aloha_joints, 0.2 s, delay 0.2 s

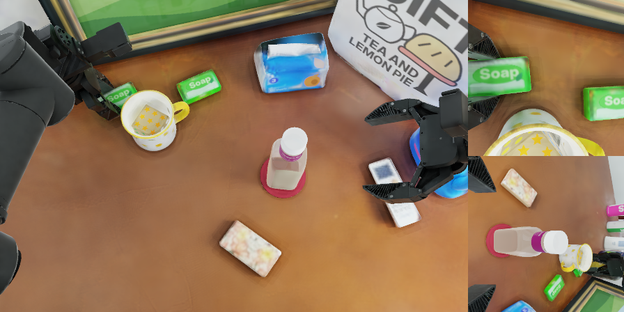R joints -32 -81 55 -113 -44 7 43, 388 -190 179, 14 75 -65, 98 -17 0, 108. L joints -55 23 -53 -46 -15 28 -67, 579 244 15, 8 -25 -97, -94 -33 0, 47. Camera 158 19 878, 32 -2 -95, -6 -100 0
[-0.958, 0.405, -0.918, -0.803, -0.268, 0.490, -1.172, 0.44, -0.560, -1.418, 0.960, -1.978, -0.763, 0.128, 0.746, 1.00]

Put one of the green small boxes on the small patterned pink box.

[-0.956, 0.487, -0.903, -1.023, -0.286, 0.623, -1.264, 0.28, -0.561, -1.418, 0.960, -1.978, -0.763, 0.128, 0.746, 1.00]
